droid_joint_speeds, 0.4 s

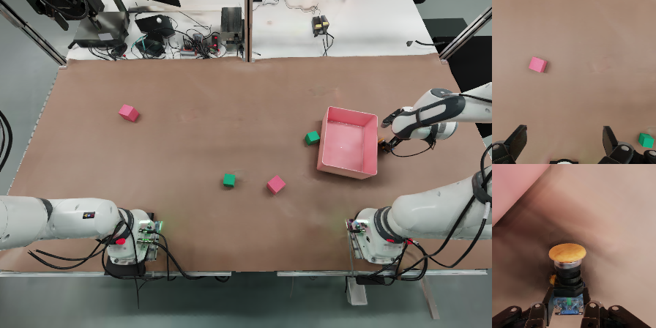R joints -8 13 -15 -150 -14 157 -44, 369 -700 28, -13 -10 -99, 60 -80 0, 32. L joints 1 -9 -8 -89 0 84 -7, 497 477 553, 4 3 -100, 2 -100 -3, 85. Camera -52 21 935, 35 1 -94, 0 -100 -1

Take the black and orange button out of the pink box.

[-0.01, 0.00, 0.01, 0.00, 0.01, 0.01, -0.01, 0.26, 0.00, 0.00, 0.00, 0.00, 0.00, 0.00, 0.00, 0.01]
